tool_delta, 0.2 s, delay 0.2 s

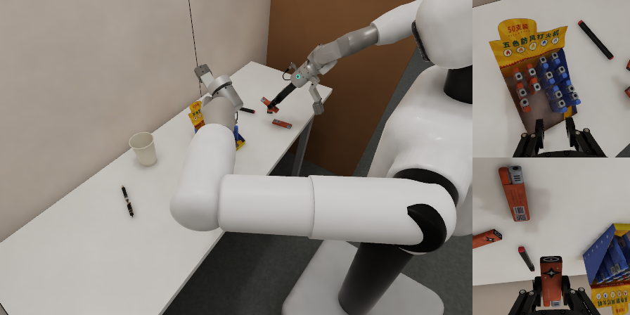R 134 637 863, -55 82 18, -45 -11 -89, 24. L -55 585 706, -10 80 59, 85 -24 46, 29. Camera 750, -1 74 67, 100 1 0

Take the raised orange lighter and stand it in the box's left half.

R491560488492484492476 L508517471471490510501
